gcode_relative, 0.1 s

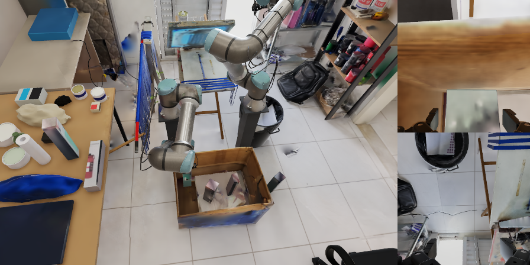R 372 -348 426, 48 -2 -88, 3 100 -1, 88. L -172 212 -458, 35 2 -93, -1 -100 -2, 87. Camera -1037 220 1119, 60 -7 -79, -12 -99 0

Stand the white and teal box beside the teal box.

T2 G91 G1 X-0.7 Y-0.7 Z5.3 A0.0 B0.0 C0.0 S87.3
